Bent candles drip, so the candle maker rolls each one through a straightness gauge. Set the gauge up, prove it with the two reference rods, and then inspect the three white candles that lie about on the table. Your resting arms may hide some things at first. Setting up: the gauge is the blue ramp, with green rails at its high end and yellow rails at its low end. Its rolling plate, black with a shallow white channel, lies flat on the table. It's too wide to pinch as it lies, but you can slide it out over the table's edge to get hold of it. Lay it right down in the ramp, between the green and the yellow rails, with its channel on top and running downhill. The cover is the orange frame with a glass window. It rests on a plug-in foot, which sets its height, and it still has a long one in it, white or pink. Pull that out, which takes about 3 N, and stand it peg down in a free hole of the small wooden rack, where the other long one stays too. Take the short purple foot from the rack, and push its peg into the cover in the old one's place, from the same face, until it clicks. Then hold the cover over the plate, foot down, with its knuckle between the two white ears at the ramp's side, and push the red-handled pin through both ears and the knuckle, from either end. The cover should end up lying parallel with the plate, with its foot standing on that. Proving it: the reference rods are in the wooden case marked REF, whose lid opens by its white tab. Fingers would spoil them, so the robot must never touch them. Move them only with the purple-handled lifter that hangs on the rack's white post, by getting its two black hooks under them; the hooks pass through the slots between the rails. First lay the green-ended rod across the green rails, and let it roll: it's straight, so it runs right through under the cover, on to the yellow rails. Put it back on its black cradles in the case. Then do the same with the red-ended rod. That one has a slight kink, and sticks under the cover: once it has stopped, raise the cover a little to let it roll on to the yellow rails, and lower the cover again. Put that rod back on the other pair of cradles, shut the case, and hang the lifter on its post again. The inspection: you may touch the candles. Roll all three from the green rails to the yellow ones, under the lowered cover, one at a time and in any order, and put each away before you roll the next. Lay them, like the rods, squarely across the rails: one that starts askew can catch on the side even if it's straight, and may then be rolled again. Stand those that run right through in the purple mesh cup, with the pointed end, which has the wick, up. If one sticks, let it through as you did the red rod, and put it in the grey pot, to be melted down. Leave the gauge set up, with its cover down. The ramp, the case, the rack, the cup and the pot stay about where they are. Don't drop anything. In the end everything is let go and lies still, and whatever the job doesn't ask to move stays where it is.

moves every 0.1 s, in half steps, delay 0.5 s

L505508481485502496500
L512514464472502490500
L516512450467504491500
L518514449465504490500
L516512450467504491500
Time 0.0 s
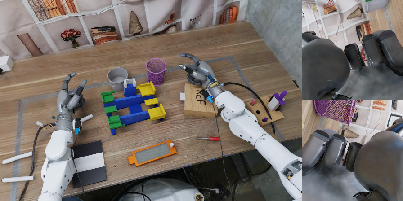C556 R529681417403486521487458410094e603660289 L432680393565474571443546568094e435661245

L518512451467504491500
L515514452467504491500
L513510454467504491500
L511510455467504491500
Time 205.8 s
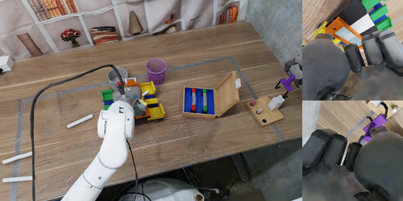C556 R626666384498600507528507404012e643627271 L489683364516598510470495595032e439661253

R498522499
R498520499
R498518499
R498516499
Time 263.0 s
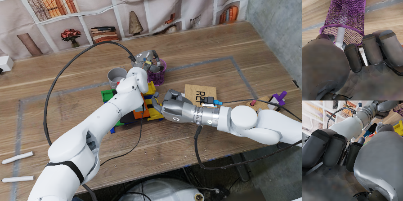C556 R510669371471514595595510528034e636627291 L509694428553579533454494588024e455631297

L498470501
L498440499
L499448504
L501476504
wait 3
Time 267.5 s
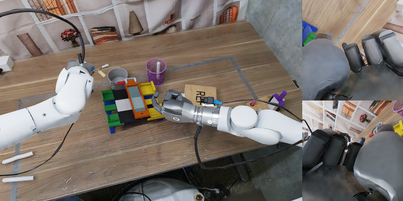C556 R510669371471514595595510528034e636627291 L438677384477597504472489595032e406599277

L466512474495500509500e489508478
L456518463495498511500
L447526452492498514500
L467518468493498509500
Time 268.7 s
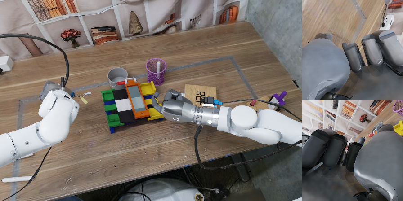C556 R510669371471514595595510528034e636627291 L412686363452587491471494595032e400598265

L467524468494498507500e495516480
L459530461495496509500
L450538449492494512500
L469528464493496509500
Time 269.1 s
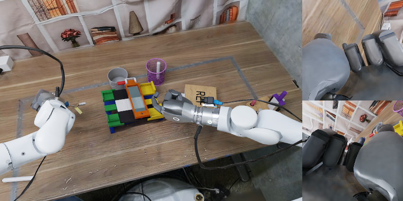C556 R510669371471514595595510528034e636627291 L404690356446583487470495595036e399599262

L468526466494498507500
L459528461495498511500
L453536452493496510500
L469528464494496507500
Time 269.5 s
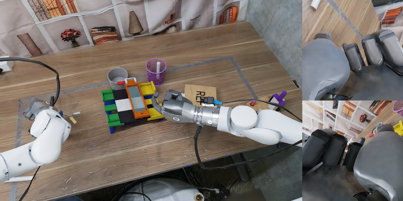C556 R510669371471514595595510528034e636627291 L396695349441579483468496595036e398601258

L472520473496496507500
L475518476496498507500
L478520475495498505500
L481516480496498505500
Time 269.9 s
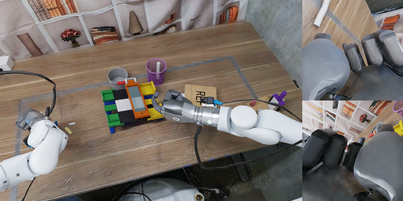C556 R510669371471514595595510528034e636627291 L389700342436574479466498594036e398603256

L483512485
L487512486
L489510489497500503500
L489508489
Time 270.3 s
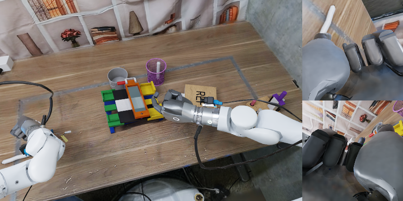C556 R510669371471514595595510528034e636627291 L384704337433570475464499593036e398605254

L492510492
L490510491499500504500
L492506492
L499506496
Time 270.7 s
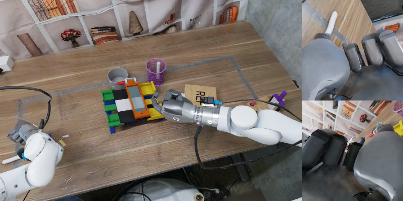C556 R510669371471514595595510528034e636627291 L381705334432569474463499593036e398605253

hold
hold
hold
hold
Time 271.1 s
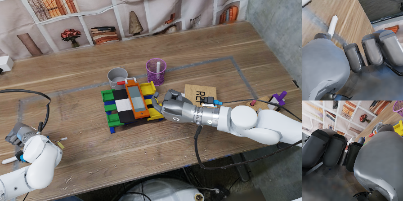C556 R510669371471514595595510528034e636627291 L378707332431567473463499593036e398606253

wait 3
L499514502
L499528502
L502532499
L503526497498498499500
L499520498
L496516499
L495516496
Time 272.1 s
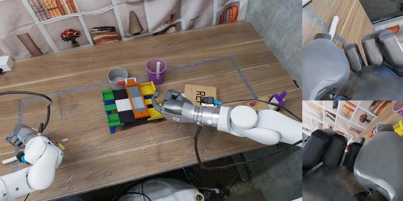C556 R510669371471514595595510528035e636627291 L378709332430567473463499593036e398607254

L495516496
L495514496
L497510497
L498506499500500500463
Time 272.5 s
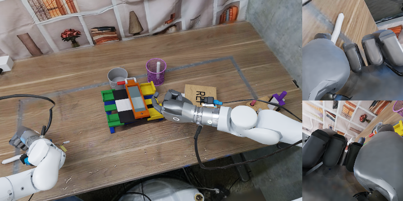C556 R510669371471514595595510528035e636627291 L378713332431566472462500593036e399610256

L500502500501500498463
L500500500501500498492
L501500498500500500492
L502500499500500500492
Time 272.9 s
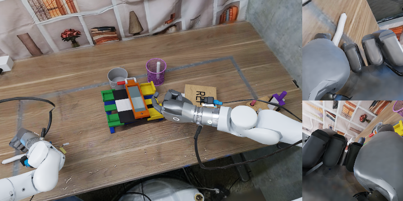C556 R510669371471514595595510528035e636627291 L377716331431566472462500593036e400611257

hold
hold
hold
hold
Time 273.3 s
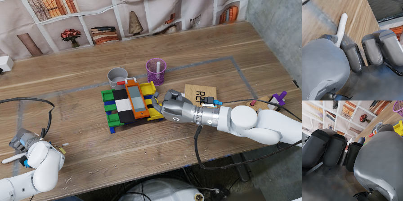C556 R510669371471514595595510528035e636627291 L377717331431567472462499593011e400612256

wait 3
Le498518477
Le498538454
L496506491e502548442
L496510484e506552441
L498512485e510554443
L498512485e515556446
L499512483e519556447
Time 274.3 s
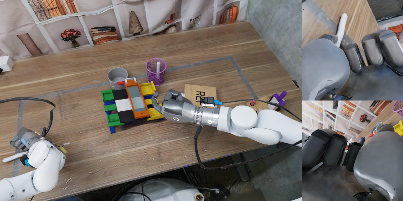C556 R510669371471514595595510528035e636627291 L378716333430567473463499593011e400614254

L498512485e524558451
L500514485e529558454
L499514483e533558457
L498514485e536558460
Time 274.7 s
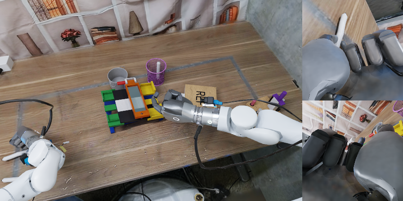C556 R510669371471514595595510528035e636627291 L377715333430567474463498593011e401624243

L497512487e541558466
L499510489e544556471
L501508490e546554476
L500508492e550552479
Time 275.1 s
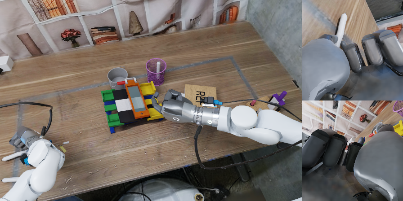C556 R510669371471514595595510528035e636627291 L377715333430566474463498593011e405633235

L498508493
L498506493
hold
hold
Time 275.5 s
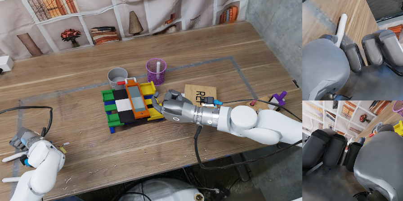C556 R510669371471514595595510528035e636627291 L377716332430566473463499593011e413644229

hold
hold
R513502506490508506500 L501470502
R524504511481516509500 L505442505500502500492
